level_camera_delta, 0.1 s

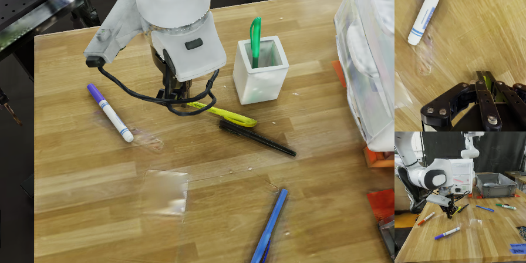R -27 522 328, 0 100 0, 37 0 93, 10. Camera 539, 0 89 45, 100 0 0

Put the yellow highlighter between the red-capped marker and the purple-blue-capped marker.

R500500500500500500514
